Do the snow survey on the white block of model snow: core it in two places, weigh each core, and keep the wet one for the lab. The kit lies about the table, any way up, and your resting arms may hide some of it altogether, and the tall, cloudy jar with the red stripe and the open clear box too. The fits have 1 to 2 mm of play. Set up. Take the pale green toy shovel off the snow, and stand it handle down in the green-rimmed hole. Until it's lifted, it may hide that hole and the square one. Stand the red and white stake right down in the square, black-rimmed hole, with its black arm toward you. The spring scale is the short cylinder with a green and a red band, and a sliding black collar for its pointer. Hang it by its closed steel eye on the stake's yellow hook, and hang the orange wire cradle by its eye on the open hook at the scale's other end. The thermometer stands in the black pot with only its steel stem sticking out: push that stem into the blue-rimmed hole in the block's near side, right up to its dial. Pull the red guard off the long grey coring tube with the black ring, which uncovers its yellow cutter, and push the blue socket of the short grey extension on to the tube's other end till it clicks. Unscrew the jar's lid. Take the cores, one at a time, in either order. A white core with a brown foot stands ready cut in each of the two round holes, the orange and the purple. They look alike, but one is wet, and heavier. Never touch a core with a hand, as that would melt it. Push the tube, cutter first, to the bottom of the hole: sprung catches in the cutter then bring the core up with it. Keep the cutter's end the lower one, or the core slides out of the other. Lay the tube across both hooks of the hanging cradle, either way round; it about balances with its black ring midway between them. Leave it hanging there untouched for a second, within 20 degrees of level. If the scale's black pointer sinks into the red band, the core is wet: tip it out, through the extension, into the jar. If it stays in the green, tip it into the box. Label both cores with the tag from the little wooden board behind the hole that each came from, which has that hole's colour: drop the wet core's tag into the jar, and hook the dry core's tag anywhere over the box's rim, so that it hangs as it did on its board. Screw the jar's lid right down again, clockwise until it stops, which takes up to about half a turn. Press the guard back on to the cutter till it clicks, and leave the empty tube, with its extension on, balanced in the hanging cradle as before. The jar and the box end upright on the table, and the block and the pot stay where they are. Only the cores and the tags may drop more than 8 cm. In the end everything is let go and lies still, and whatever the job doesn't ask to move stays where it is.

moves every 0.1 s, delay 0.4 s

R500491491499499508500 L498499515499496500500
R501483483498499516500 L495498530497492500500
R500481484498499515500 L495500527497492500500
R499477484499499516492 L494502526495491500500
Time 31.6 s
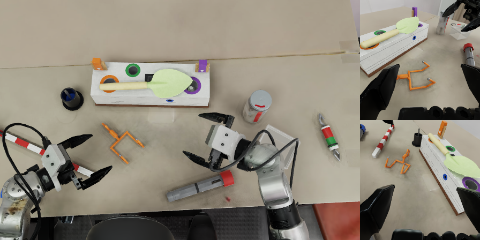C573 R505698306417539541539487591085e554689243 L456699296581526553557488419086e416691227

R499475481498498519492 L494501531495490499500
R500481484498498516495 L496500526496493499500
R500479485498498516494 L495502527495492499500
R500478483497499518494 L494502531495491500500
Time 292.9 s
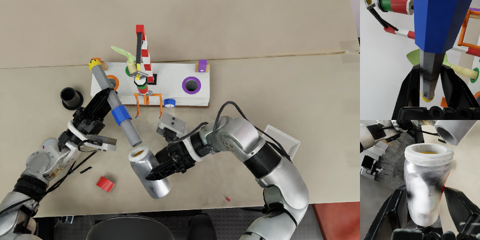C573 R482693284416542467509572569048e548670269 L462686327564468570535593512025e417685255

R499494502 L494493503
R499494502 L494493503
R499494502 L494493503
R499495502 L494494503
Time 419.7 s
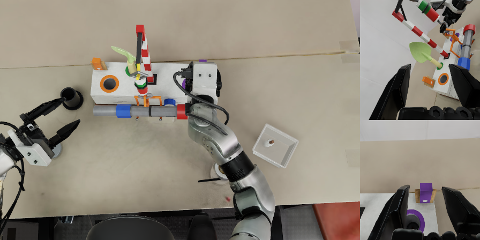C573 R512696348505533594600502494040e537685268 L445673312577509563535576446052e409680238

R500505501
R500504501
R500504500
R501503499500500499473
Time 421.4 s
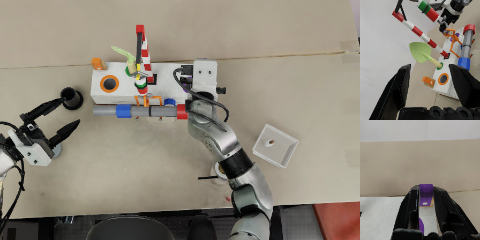C573 R512695350506533594600501494017e536684269 L445673312577509563535576446052e409680238

R501492499
hold
hold
hold
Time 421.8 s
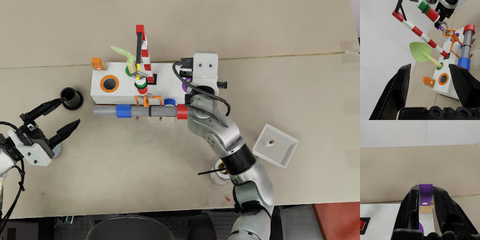C573 R512687350506532594600501494017e536681271 L445673312577509563535576446052e409680238

hold
hold
hold
hold
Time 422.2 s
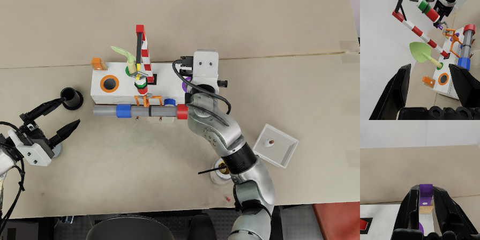C573 R512686350506533594600501494017e537680271 L445673312577509563535576446052e409680238

R502498487500494500490
R503495475500489500490
R502492463500484500490
R497491460500481501490
R497492469500485501490
R497492470500485501490
R499493467500484501490
R503495464500484500490
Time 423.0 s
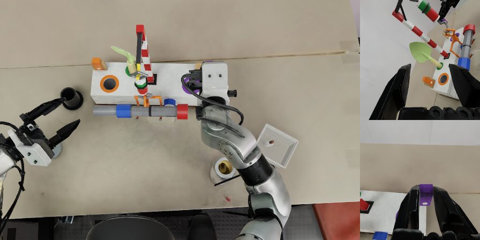C573 R515685340493534594600500508017e546681265 L445673312577509563535576446052e409680238

R500493465500483502490
R500493469500485502490
R502492472501486502490
R502492475501487502490
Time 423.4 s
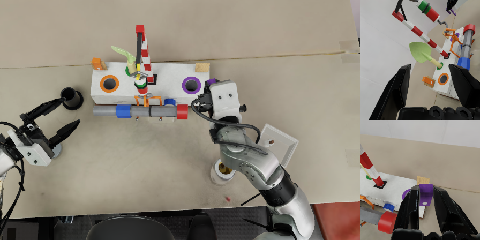C573 R516683328476535591597499526017e555679256 L445673312577509563535576446053e409680238

R504493477501487501490
R505493478502488501490
R506494479502488501490
R506494479502489500490
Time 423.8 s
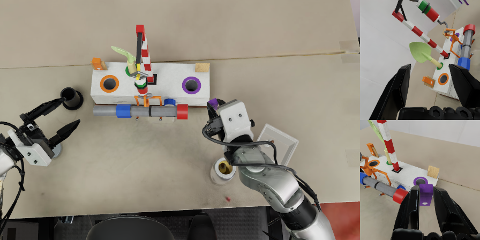C573 R516683318462536585591500541017e561676246 L445673312577509563535576446053e409680238

R507494480502489500490
R507495479502488500490
R508496478502487500490
R509497475502485499490e500493477
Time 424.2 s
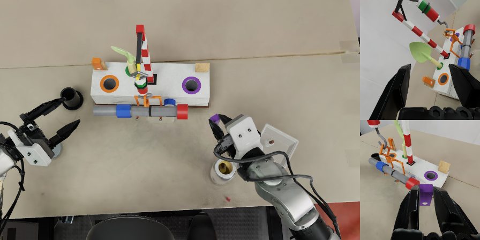C573 R517682308446536576582503557017e564673236 L445673312577509563535576446053e409680238

R510498473501483499490e499494477
R509498483501489499490
R508498485501490499490
R508502483500490500490
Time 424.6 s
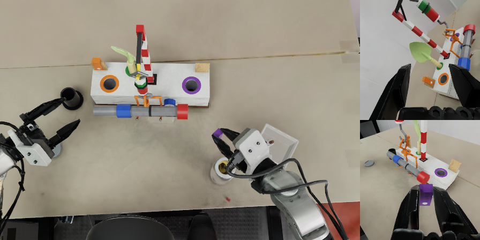C573 R518681301435535567573503569017e565671229 L445673312577509563535576446053e409680238

R509504482499490500490
R508503487500493500490
R507506492499496499490
R506509496
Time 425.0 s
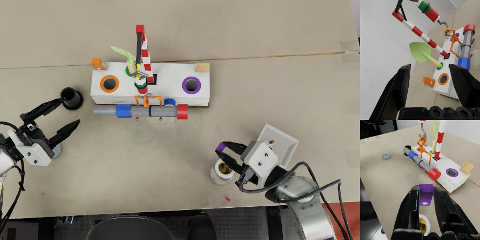C573 R519680293424535556560501580017e564670224 L445673312577509563535576446053e409680238

R506512497498499500490
R505513497
R505513497
R504513497498500500490
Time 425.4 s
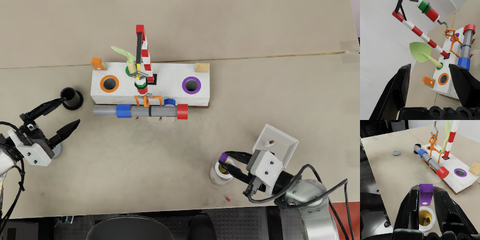C573 R520681289419534548551500586017e564671222 L445673312577509563535576446053e409680238

R504511498
R504508498
R504505499
R504504499
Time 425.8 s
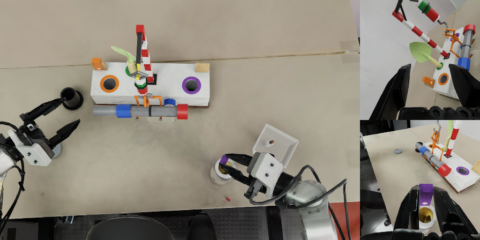C573 R520683288418534546550500587017e563672221 L445673312577509563535576446053e409680238

R504504499
R504504499
R504504499
R504504499
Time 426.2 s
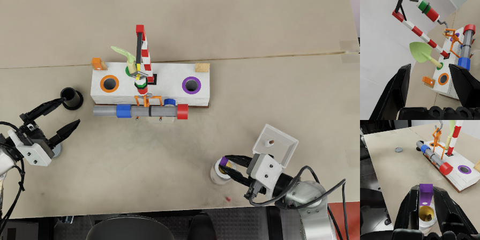C573 R521685288418535546549500587017e563672221 L445673312577509563535576446053e409680238

R503503500
R502502501
hold
hold
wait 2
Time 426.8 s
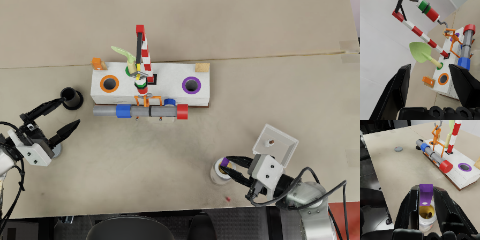C573 R521685288418535546550502587017e563672221 L445673312577509563535576446053e409680238

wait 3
R502503500
R504506500
R505508500500499500490
R505508500
R503511499
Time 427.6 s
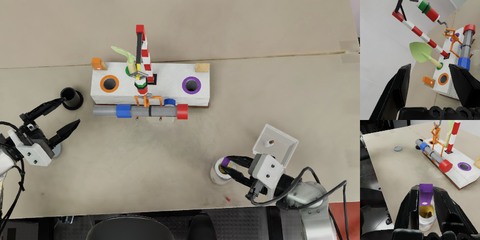C573 R522686288419535546550502587017e563673221 L445673312577509563535576446053e409680238

R501514499
R500515499
R499513500
R499511499
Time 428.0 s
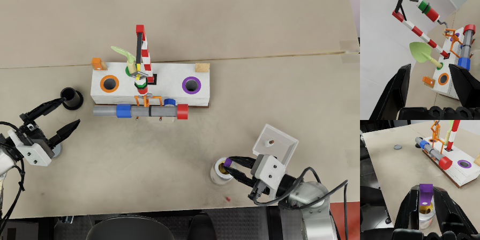C573 R523688288418535546549502587017e562674220 L445673312577509563535576446053e409680238

R499506499
R500506499
R500507499
R499508500
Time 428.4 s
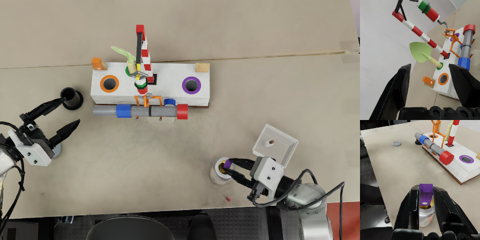C573 R523693288418535546550502587017e561676220 L445673312577509563535576446053e409680238

R499507500
R499504499
R499502499
hold
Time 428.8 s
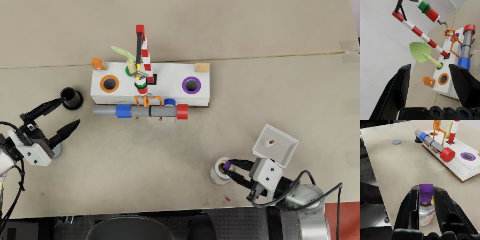C573 R524696288418535546550502587017e561677220 L445673312577509563535576446053e409680238

hold
hold
hold
R499500499501500500514
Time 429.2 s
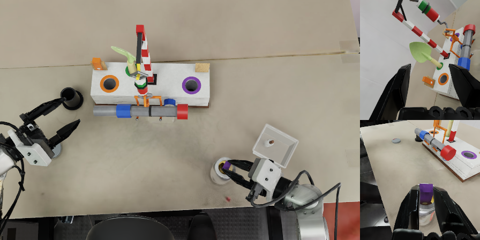C573 R523697288418536546549502587017e561678220 L445673312577509563535576446053e409680238

R499500499501500500514
R500500499500500500512
hold
hold
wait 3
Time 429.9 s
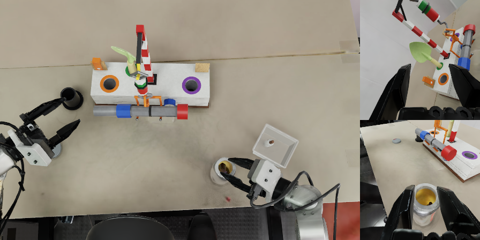C573 R523697287418535546549501587030e560678220 L445673312577509563535576446053e409680238

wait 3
R509491495 L496508499492500502500
R518483490 L492515497484500503500
R526481487500500500505 L488520497478499504505
R530483488501500500505 L487520497477498504505
R530500490501502501516 L487521497477498505506
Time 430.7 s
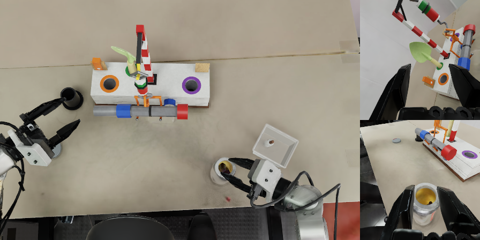C573 R524697287418536546550502587030e561677219 L445674312577511563534576445053e408679238

R528516493500503501513 L487521497477497505500
R520532495501506503522 L486521497478497506500
R512541495501507504515 L486521497478496507500
R502541495504509507518 L486521497478495508505
